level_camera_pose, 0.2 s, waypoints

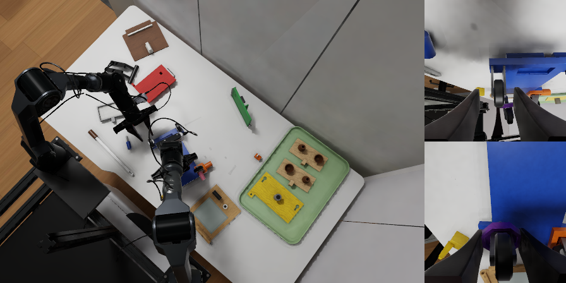R -130 1128 137, -4 99 -16, 87 12 48, 40. L -241 1121 273, 37 70 -61, 86 0 52, 38. Camera 1191, 0 98 22, 100 0 0
R468782284496599484587512548040 L440780318537570439586500552038

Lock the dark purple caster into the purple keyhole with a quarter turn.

R467782279504598479587507549000 L440780318537571439586500552037
